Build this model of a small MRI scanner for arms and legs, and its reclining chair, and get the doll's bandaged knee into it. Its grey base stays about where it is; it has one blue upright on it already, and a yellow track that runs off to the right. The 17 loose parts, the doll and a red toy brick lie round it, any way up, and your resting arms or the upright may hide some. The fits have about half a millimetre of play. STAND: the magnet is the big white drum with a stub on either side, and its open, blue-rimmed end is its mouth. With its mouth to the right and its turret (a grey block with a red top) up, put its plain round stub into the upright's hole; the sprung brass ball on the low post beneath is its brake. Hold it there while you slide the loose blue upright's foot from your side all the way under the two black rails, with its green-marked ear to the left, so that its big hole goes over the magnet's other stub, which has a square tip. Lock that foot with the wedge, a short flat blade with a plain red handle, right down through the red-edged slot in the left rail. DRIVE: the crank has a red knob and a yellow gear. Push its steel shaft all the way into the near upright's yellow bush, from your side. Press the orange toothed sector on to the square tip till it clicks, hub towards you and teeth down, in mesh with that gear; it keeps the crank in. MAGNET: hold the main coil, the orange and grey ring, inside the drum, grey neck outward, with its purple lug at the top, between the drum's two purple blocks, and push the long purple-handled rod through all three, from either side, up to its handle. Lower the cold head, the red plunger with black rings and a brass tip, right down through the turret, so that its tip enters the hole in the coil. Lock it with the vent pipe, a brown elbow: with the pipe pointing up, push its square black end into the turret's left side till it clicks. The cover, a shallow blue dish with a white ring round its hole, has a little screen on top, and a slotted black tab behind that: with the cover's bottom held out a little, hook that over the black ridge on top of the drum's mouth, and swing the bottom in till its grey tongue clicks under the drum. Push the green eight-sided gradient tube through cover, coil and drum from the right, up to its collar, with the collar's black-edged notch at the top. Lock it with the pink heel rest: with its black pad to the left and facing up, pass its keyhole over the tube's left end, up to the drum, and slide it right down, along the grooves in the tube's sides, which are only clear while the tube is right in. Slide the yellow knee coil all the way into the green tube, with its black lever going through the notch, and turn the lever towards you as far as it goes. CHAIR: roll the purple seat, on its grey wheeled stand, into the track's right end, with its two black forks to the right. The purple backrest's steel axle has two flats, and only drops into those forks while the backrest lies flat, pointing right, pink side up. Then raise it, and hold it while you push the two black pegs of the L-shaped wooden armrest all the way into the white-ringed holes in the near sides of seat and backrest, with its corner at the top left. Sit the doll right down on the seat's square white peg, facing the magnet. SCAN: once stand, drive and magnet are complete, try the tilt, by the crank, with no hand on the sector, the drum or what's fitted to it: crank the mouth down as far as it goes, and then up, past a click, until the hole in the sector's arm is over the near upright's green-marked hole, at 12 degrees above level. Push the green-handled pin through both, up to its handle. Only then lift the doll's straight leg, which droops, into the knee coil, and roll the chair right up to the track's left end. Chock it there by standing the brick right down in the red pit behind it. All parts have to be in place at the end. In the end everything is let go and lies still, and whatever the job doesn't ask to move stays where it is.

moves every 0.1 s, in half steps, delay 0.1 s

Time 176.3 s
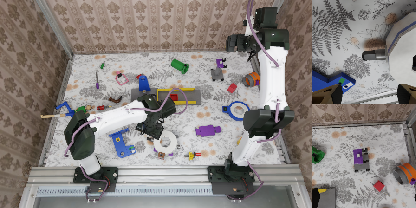C561 R585655403506575566600498493093 L486712330493600502591507460055

L529492494508484479500
L531492490508488479500
L531492490506490478500
L528492493505490480500
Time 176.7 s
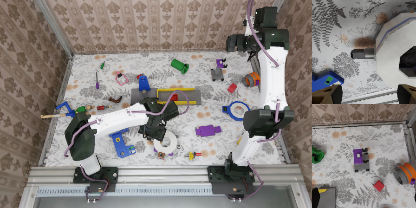C561 R585655403506575566600498493093 L489712328496600502594504466055

L527492495507490481500
L527492495507492481500
L527494495507492481500
L522492500506494483500
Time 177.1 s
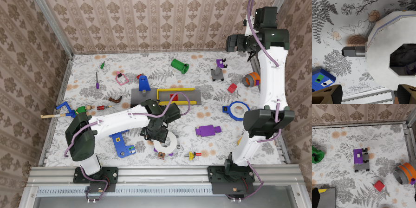C561 R585655403506575566600498493093 L492713326499600501595502469055

L518492504505496485500
L515490505507498486500
L514490507507498486500
L514490507507498486500
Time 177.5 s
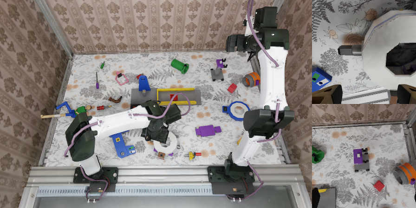C561 R585655403506575566600498493093 L492713325499600501596501471055

L514490507507500486500
L513490506506500487500
L509490504505500489500
L505494503503500493500
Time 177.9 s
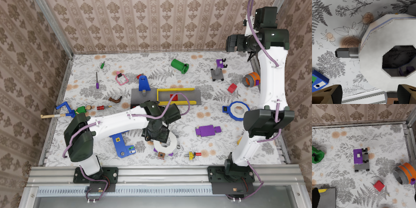C561 R585655403506575566600498493093 L493712326503600503596498471055

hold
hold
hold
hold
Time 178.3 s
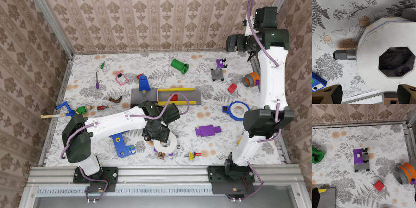C561 R585655403506575566600498493093 L494711326506600504596496471055

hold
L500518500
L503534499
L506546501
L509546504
